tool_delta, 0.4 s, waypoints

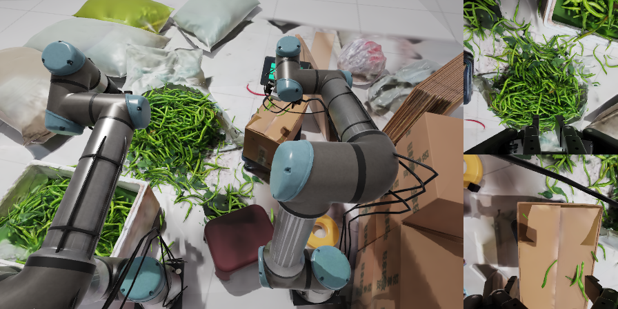R 210 760 783, 12 97 21, -88 0 48, 88. L -373 608 620, -2 89 45, -100 0 -5, 25. Camera 1228, 0 82 57, 100 0 0

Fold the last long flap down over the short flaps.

R562481421498488496499 L500501500500500501501
